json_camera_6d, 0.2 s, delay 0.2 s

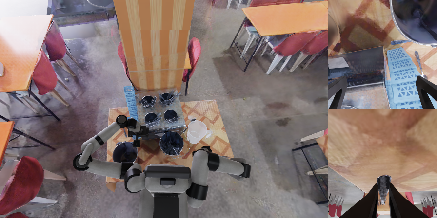R 360 367 1352, 52 45 73, 5 -87 50, 14. L -168 183 1194, -2 49 87, -100 -3 -1, 89. Camera 1398, 2 -50 -87
{"right": {"position": [0.360, 0.367, 1.352], "rotation": [-0.853, 0.219, 0.473, 0.052, -0.867, 0.495], "gripper": 0.014}, "left": {"position": [-0.168, 0.183, 1.194], "rotation": [-0.019, 0.872, -0.490, -1.000, -0.028, -0.010], "gripper": 0.089}}

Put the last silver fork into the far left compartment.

{"right": {"position": [0.361, 0.359, 1.341], "rotation": [-0.861, 0.208, 0.464, 0.062, -0.863, 0.502], "gripper": 0.000}, "left": {"position": [-0.168, 0.183, 1.194], "rotation": [-0.019, 0.872, -0.490, -1.000, -0.028, -0.010], "gripper": 0.090}}
